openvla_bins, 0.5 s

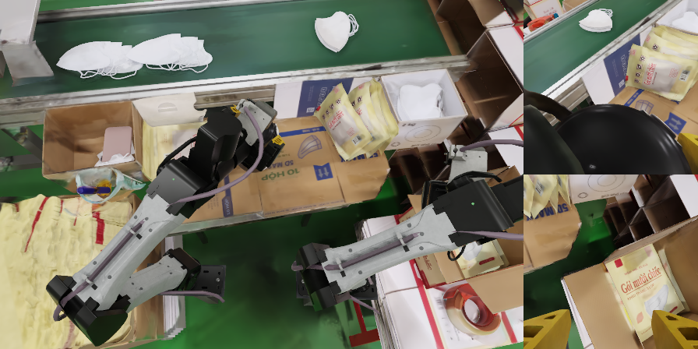R 367 38 677, 30 -16 94, 95 9 -29, 52. L -6 -100 737, 48 -52 71, 79 61 -9, 83. Camera 967, 0 -41 -91

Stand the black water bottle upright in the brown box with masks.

128 128 128 128 128 128 141 72 117 120 128 113 95 113
